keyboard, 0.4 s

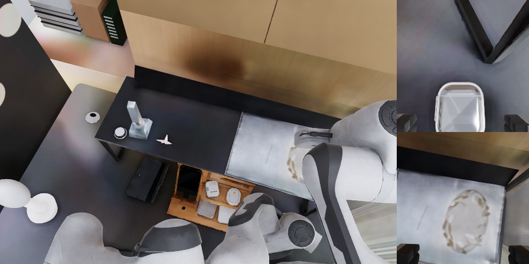R 344 700 296, 2 97 23, 100 0 -10, 78. L 328 1079 161, 17 96 23, 79 1 -61, 76. Camera 1133, 1 90 43, 100 -1 0

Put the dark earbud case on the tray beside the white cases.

L> a1 f12 z2
